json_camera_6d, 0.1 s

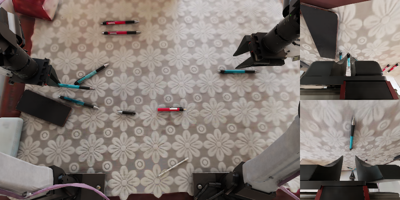R 281 -124 601, -12 30 95, 4 95 -29, 42. L -302 -51 609, -8 29 95, 11 -95 30, 9. Camera 609, 0 -28 -96
{"right": {"position": [0.281, -0.124, 0.601], "rotation": [0.991, -0.003, 0.131, 0.042, 0.955, -0.294], "gripper": 0.042}, "left": {"position": [-0.302, -0.051, 0.609], "rotation": [-0.991, -0.125, -0.041, 0.107, -0.949, 0.297], "gripper": 0.009}}

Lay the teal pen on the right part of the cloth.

{"right": {"position": [0.236, -0.124, 0.586], "rotation": [0.992, 0.037, 0.120, 0.000, 0.955, -0.296], "gripper": 0.046}, "left": {"position": [-0.283, -0.067, 0.586], "rotation": [-0.993, -0.117, -0.019, 0.107, -0.950, 0.294], "gripper": 0.000}}
